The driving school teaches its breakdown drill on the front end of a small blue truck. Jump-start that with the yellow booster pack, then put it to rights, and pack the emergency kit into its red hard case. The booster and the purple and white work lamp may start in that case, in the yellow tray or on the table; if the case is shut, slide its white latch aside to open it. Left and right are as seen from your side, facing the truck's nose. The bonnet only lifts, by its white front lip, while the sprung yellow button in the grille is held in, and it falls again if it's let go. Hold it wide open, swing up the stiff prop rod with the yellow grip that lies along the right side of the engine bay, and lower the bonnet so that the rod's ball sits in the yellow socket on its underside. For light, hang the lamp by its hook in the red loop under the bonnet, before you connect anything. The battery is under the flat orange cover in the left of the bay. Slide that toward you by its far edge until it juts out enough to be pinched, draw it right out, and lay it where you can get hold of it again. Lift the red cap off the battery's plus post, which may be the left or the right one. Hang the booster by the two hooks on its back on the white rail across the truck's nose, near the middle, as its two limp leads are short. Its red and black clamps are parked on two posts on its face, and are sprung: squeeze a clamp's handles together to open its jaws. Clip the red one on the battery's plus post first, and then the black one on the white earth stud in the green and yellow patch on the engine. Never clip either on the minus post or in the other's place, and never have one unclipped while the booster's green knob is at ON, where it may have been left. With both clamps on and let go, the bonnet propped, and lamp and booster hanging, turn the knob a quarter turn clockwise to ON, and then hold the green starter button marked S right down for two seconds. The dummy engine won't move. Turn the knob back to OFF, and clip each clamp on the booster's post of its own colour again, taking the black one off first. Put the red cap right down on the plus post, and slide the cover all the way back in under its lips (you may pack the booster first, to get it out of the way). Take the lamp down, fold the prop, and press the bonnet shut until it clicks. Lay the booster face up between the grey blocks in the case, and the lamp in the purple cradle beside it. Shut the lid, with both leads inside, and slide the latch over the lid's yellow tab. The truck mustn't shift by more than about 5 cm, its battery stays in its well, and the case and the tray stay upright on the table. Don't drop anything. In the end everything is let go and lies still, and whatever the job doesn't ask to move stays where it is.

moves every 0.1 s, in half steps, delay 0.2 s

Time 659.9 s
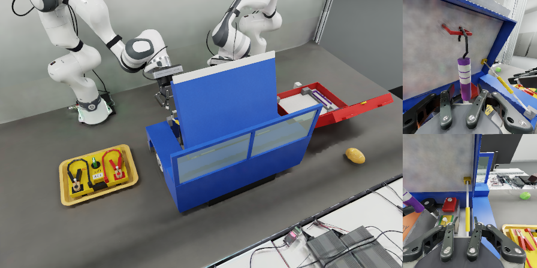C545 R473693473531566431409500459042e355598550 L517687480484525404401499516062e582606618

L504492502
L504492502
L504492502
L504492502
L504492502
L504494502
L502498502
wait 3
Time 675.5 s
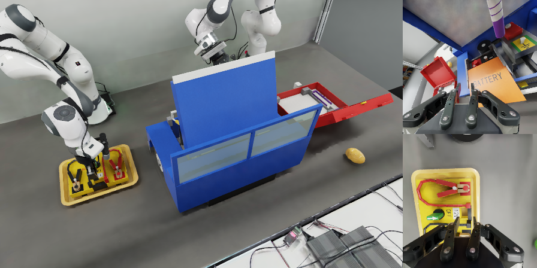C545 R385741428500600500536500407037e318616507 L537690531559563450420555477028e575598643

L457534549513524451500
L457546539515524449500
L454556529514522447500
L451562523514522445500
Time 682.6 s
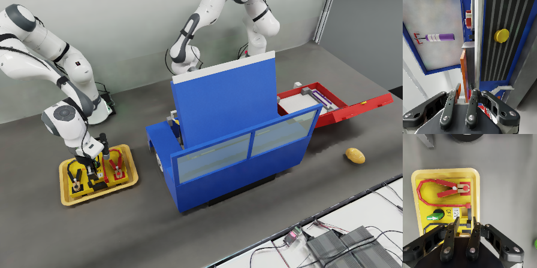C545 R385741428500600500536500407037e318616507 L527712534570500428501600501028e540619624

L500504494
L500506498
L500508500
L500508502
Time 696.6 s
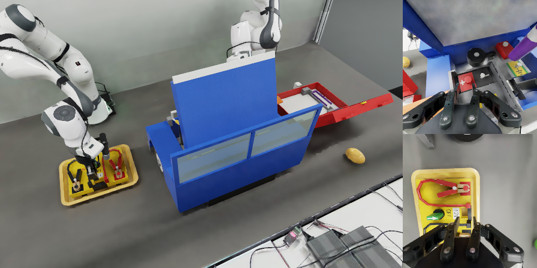C545 R385741428500600500536500407037e318616507 L549707502509582443401500484034e581599634

L498494506
L498496506
L499496508
L501496508
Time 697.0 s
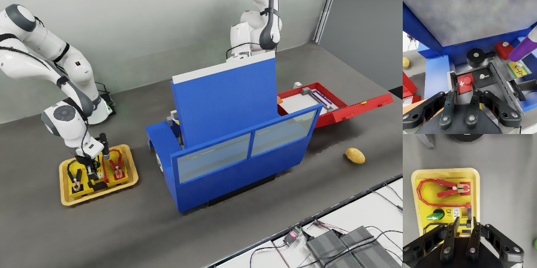C545 R385741428500600500536500407037e318616507 L549707501509582443401500484034e580600633

L502496506
L502496506
L502496506
L502496506
L502496506
L503496508
L503498508
L503500508
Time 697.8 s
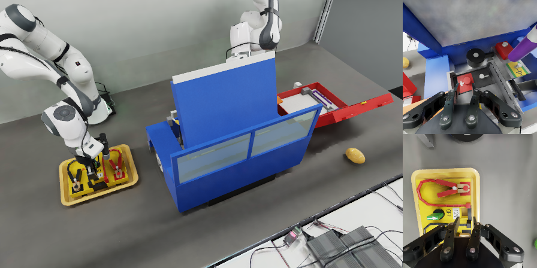C545 R385741428500600500536500407037e318616507 L548707502509582443401500484034e580600633

L503502508
L503504508
L502502506
hold
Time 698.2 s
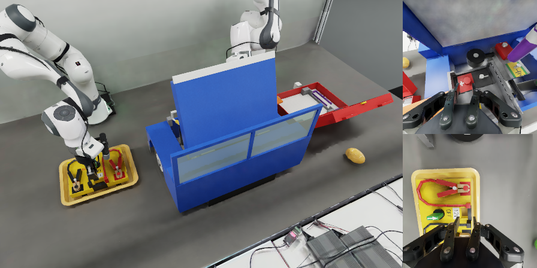C545 R385741428500600500536500407037e318616507 L548706502509582443401500484034e580600634

hold
hold
hold
hold
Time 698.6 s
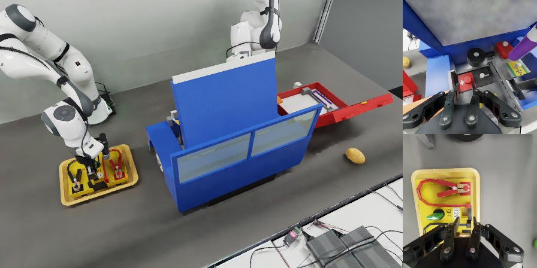C545 R385741428500600500536500407037e318616507 L549707503509582444401500484034e580599634

L499516486
L500530474
L502532472
L502542464
L501546458
L499546454
L499538454
L497532452
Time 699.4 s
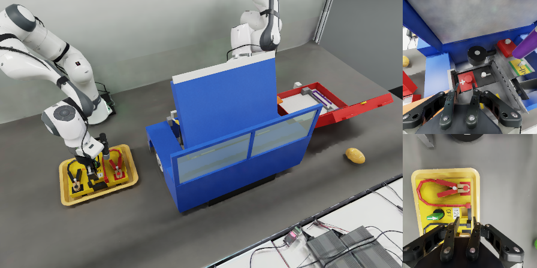C545 R385741428500600500536500407037e318616507 L550710502509583444401501484034e579600632

L497528450
L499528450
L499530452
L499532452
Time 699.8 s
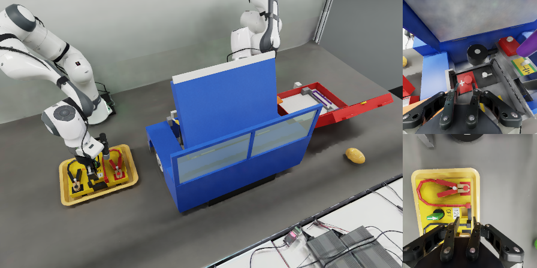C545 R385741428500600500536500407037e318616507 L550713501509583445401501485034e578601630

L499530454
L499526458
L497522460
L497518462
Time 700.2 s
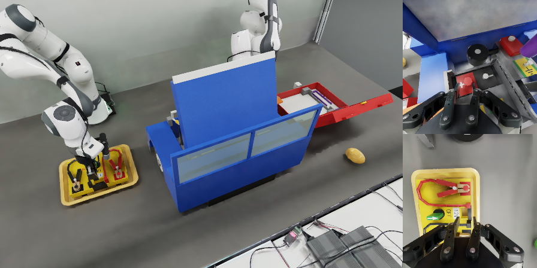C545 R385741428500600500536500407037e318616507 L550715499510583445401501485034e576602628

L498516464
L498516464
L498516466
L498518470
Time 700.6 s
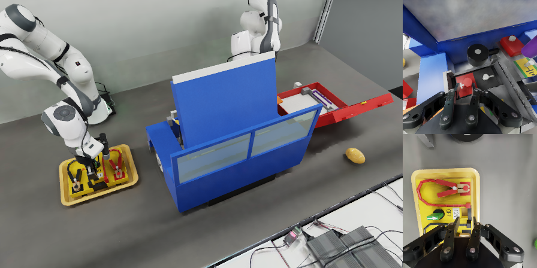C545 R385741428500600500536500407037e318616507 L550715498509583444401501485034e576602627

L497520480
L495516490
L494508498
L496500502
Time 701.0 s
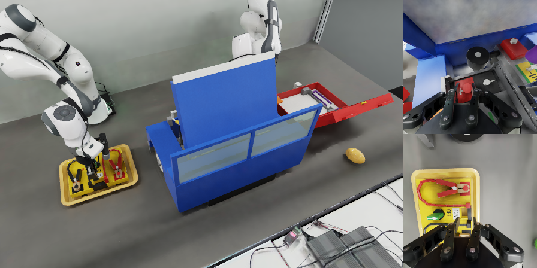C545 R385741428500600500536500407037e318616507 L550717494509582443401500485034e574604624

L498498506
L503498508
L503498508
L503498508
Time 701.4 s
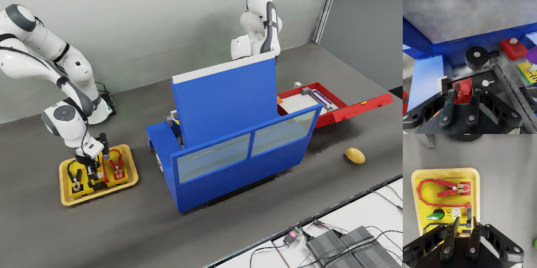C545 R385741428500600500536500407037e318616507 L549718494509582443401500484035e574605622

L503498508
L503498508
L503498508
L503498508
L503498508
L503498508
L503498508
L503498508
L503498508
L502498506
L502498504
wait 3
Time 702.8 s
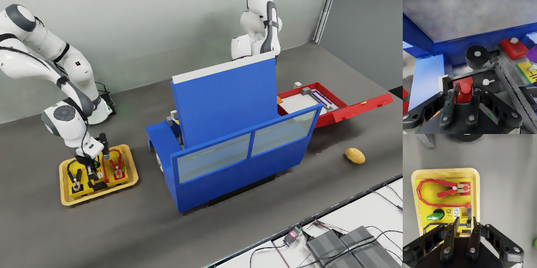C545 R385741428500600500536500407037e318616507 L550718495509582444401500484035e574604623

hold
L500496502
L502492506
L502492506
L502494504
L500494502
hold
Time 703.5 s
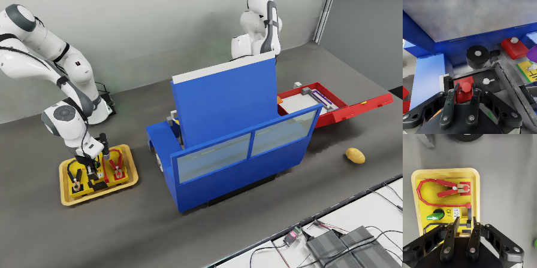C545 R385741428500600500536500407037e318616507 L550717495509582444401500484035e574604623

hold
L500498500500500498466
L500498500500500498466
L500498498500500498466
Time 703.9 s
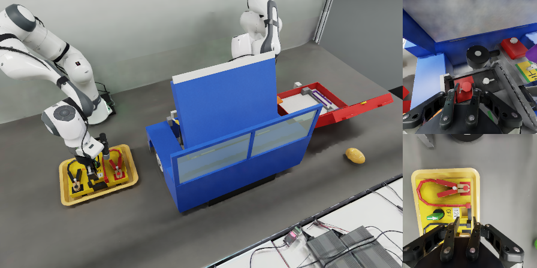C545 R385741428500600500536500407037e318616507 L550717496509582444401500484034e575604624

L502498498500500498475
L502498498500500500475
L502498498500500500475
hold
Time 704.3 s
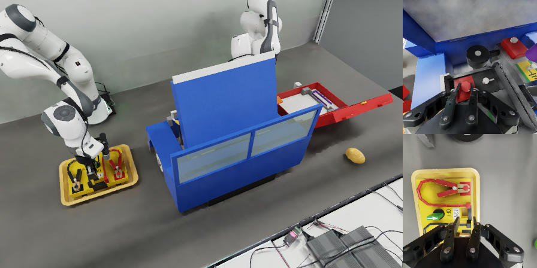C545 R385741428500600500536500407037e318616507 L550717496509582444401500484026e575604624

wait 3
L500488498
L500478498
L500468498
L502462498
L502454498
L502450496
L508448505
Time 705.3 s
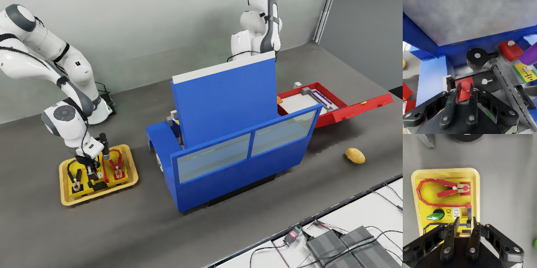C545 R385741428500600500536500407037e318616507 L550712496510582443401501484026e576602627

L509448511
L524466534
L538484558
L532500556
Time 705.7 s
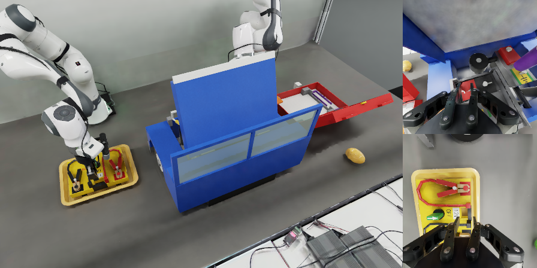C545 R385741428500600500536500407037e318616507 L552704496511581443401501483025e579600631

L541506567
L545506571500504502490
L536504558
L540502561
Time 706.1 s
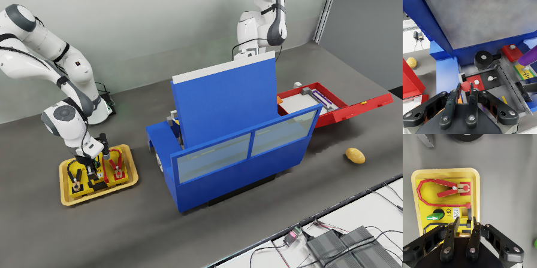C545 R385741428500600500536500407037e318616507 L558703503511582444402501483025e584598638

L543500567496502504490
L532500554496502504490
L532504556496502506490
L532508556497502508490
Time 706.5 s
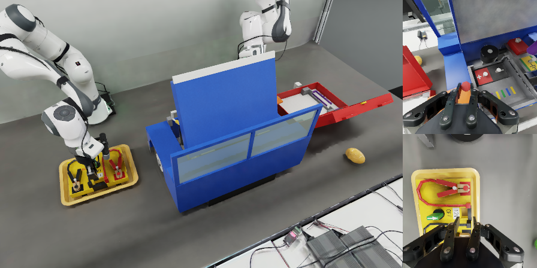C545 R385741428500600500536500407037e318616507 L566704512512583445401503484025e589597645

L523524543497500508490
L514538531497500508490
L503546516496500506490
L494548506498500506490
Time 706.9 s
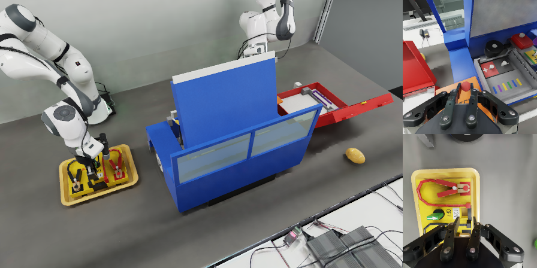C545 R385741428500600500536500407037e318616507 L571706519511582444401503485025e593597651

L492546497
L489546489
L489544487
L489542485
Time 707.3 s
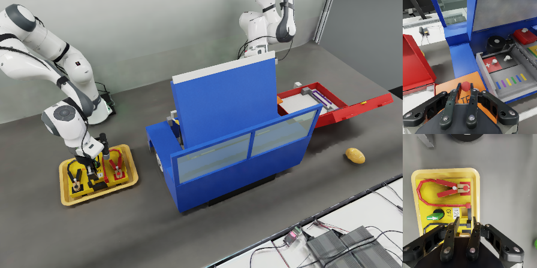C545 R385741428500600500536500407037e318616507 L572710522510582444401502485025e593597651

L489534483
L489530483
L489530481
L491530479
